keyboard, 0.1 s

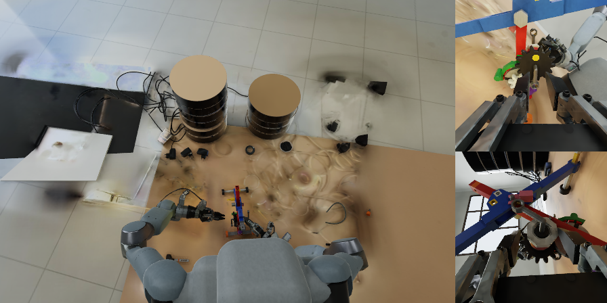R 83 1393 217, -75 5 66, 2 100 -5, 54. L -30 1384 225, 98 16 -11, 3 -68 -73, 22. Camera 1517, 0 92 40, 100 0 0

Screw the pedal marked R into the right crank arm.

R> d10 s7 x3 L> a1
